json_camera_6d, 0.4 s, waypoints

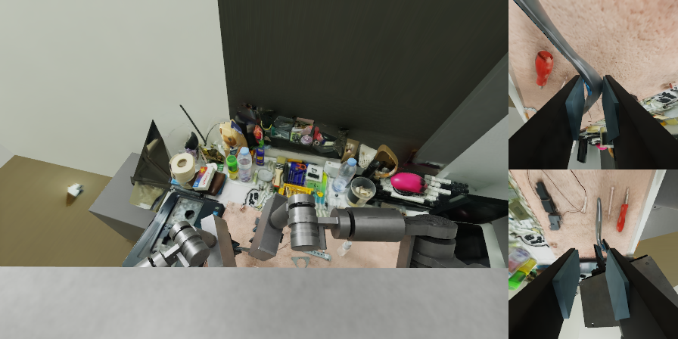R 7 194 702, -30 46 84, -31 78 -54, 25. L -63 263 798, 39 42 82, -27 -80 53, 17. Base. Camera 875, 1 -56 -83
{"right": {"position": [0.007, 0.194, 0.702], "rotation": [0.903, 0.419, 0.093, -0.307, 0.782, -0.542], "gripper": 0.025}, "left": {"position": [-0.063, 0.263, 0.798], "rotation": [-0.881, 0.430, 0.196, -0.272, -0.801, 0.533], "gripper": 0.017}, "base": [0.000, 0.000, 0.000]}

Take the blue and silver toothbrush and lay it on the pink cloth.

{"right": {"position": [0.007, 0.194, 0.702], "rotation": [0.902, 0.421, 0.092, -0.309, 0.782, -0.542], "gripper": 0.026}, "left": {"position": [-0.062, 0.292, 0.832], "rotation": [-0.884, 0.427, 0.190, -0.270, -0.798, 0.539], "gripper": 0.012}, "base": [0.000, 0.000, 0.000]}
